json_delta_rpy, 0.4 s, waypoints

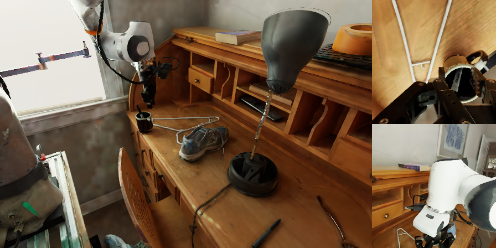R 487 246 137, 4 1 -100, -68 -73 -4, 34. Camera 152 -532 547, 48 70 -53, 83 -56 0

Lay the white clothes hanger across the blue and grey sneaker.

{"arm": {"position": {"x": 113.5, "y": 33.6, "z": -78.4}, "rotation": {"roll": -0.6, "pitch": 2.7, "yaw": 12.7}}}
